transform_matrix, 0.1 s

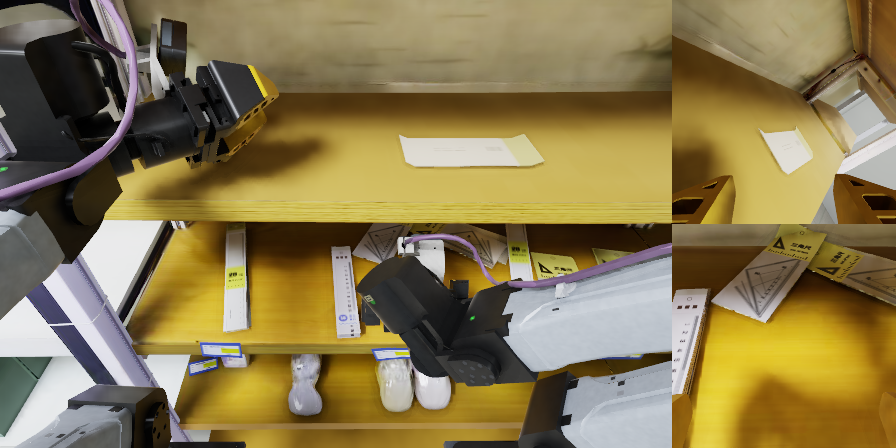R 229 -100 67, 87 -2 -49, -1 -100 2, 92. L 247 89 350, 60 -80 -1, -50 -39 77, 45. Camera -155 6 526, 76 1 -65, 0 -100 -1
right matrix: 0.493 -0.015 0.870 0.229 0.013 -1.000 -0.024 -0.100 0.870 0.023 -0.492 0.067; gripper: 0.092
left matrix: 0.623 -0.498 0.603 0.247 0.461 -0.389 -0.798 0.089 0.632 0.775 -0.013 0.350; gripper: 0.045

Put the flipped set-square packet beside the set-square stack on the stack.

right matrix: 0.485 0.034 0.874 0.231 0.022 -0.999 0.027 -0.130 0.874 0.006 -0.486 0.066; gripper: 0.093
left matrix: 0.622 -0.500 0.602 0.247 0.460 -0.389 -0.798 0.089 0.633 0.774 -0.012 0.350
